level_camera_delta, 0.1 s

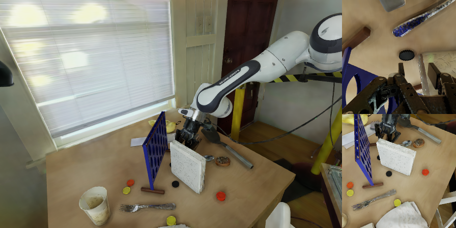R 9 537 622, -45 82 -35, 59 -1 -80, 40. Camera 601, -3 47 88, 100 7 0

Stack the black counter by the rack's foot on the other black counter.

R486497500499498503501
